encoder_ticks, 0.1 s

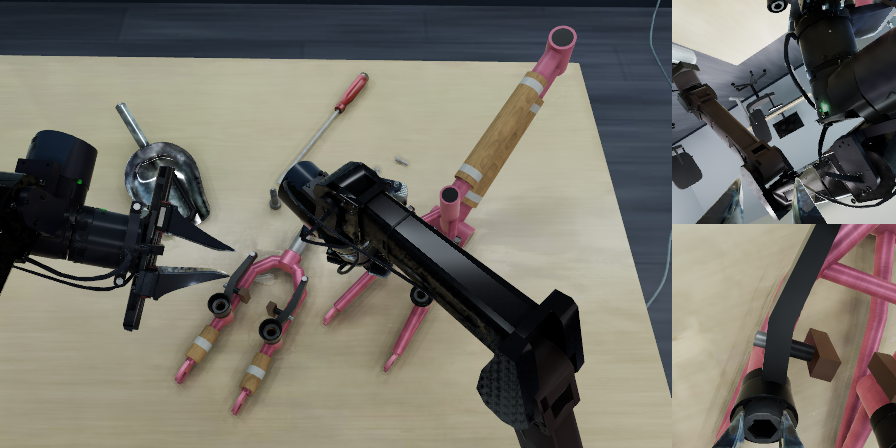R joints 42 123 116 -80 22 63, 361 -60 109, 25 -24 -94, -37 -92 14, 20. L joints -8 84 87 -77 63 -73, 264 117 295, 1 -90 -43, 85 -22 48, 27. Camera -11 -6 849, 50 0 -86, 0 -100 0
2522,3452,3373,1137,2295,2764,20,1962,3005,3040,1171,2765,1213,27

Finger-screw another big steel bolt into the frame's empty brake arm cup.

2519,3450,3370,1141,2286,2775,0,1962,3005,3040,1171,2765,1213,28
